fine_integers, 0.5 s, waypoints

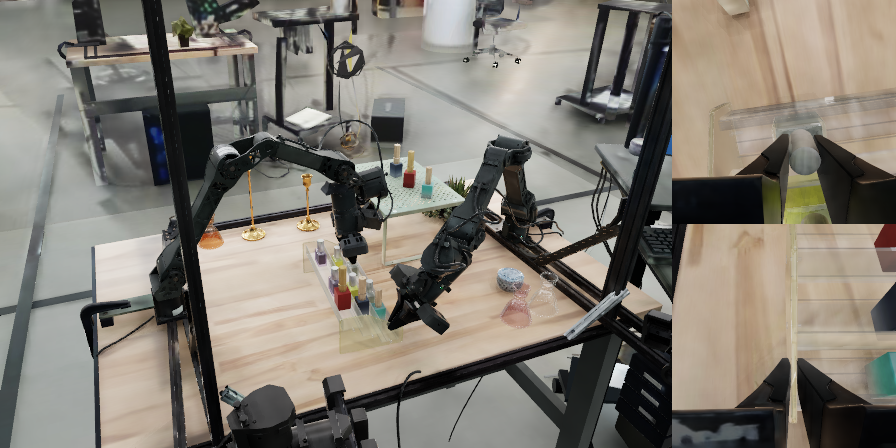R -250 38 54, 6 70 -71, 100 -9 0, 4. L 6 22 58, -4 -14 -99, -98 21 1, 15. Camera -1062 483 789, 82 -32 -48, -37 -93 0
-25028,3824,5404,-18473,-16930,-7574,379,638,2236,5844,18998,-23509,1263,1490

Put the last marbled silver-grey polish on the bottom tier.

-25032,3843,5405,-18475,-16902,-7570,0,637,2252,5716,18999,-23509,1262,3218
